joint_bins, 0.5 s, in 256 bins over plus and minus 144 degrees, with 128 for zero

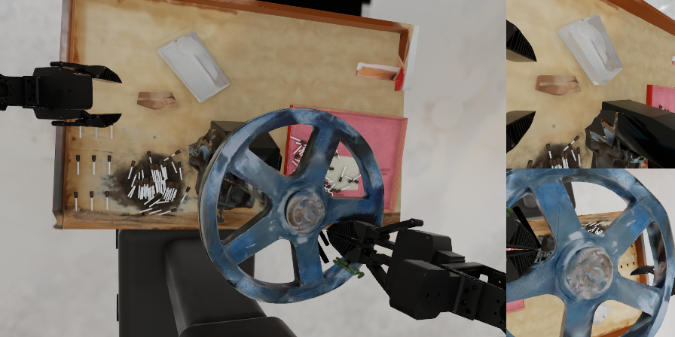R joints -155 -49 106 -122 -113 71 29, 301 -82 396, 8 41 -91, 98 -20 -1, 0. L joints -77 62 -92 -81 42 1 -62, 486 227 89, 0 -71 -71, -100 0 -1, 55. Camera 460 204 905, -12 -29 -95, 3 -96 29

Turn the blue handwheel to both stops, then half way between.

129 128 128 129 133 128 132 0 128 128 128 128 128 128 128 150
